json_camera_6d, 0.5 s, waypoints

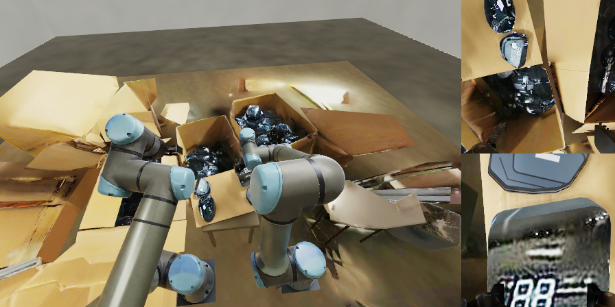R 90 114 1089, 3 67 75, -95 25 -18, 74. L -257 10 728, -1 22 98, -100 9 -3, 87. Camera 1306, -3 -66 -75
{"right": {"position": [0.090, 0.114, 1.089], "rotation": [0.307, 0.704, -0.641, -0.951, 0.250, -0.181], "gripper": 0.074}, "left": {"position": [-0.257, 0.010, 0.728], "rotation": [0.090, 0.972, -0.217, -0.996, 0.085, -0.031], "gripper": 0.087}}

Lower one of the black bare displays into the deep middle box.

{"right": {"position": [-0.032, 0.015, 1.186], "rotation": [0.209, 0.745, -0.633, -0.977, 0.192, -0.097], "gripper": 0.034}, "left": {"position": [-0.257, 0.010, 0.728], "rotation": [0.090, 0.972, -0.217, -0.996, 0.085, -0.031], "gripper": 0.088}}
